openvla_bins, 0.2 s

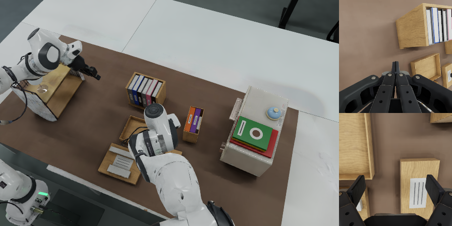R -29 148 1187, 7 45 89, 95 25 -20, 86. L -363 -180 1246, 54 41 73, 75 15 -64, 1. Camera 1189, 0 -50 -87

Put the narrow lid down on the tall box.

135 150 130 124 126 130 252 128 128 128 128 128 128 4
